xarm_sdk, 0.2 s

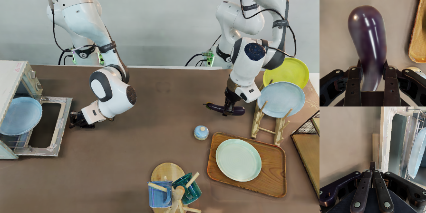R 529 -371 28, 0 -77 -64, 0 -64 77, 0. L 467 300 68, 0 0 -100, 96 -27 0, 32. Camera 1045 -51 890, -59 6 -81, 2 100 6
right.set_servo_cartesian([528.7, -371.0, 28.2, 129.8, -0.3, 0.1])
right.set_gripper_position(4)
left.set_servo_cartesian([467.1, 300.0, 68.4, 179.9, -0.3, 74.6])
left.set_gripper_position(308)

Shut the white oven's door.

right.set_servo_cartesian([528.6, -382.6, 17.4, 129.8, -0.2, 0.2])
right.set_gripper_position(3)
left.set_servo_cartesian([512.7, 306.0, 65.6, 180.0, -0.3, 74.2])
left.set_gripper_position(0)
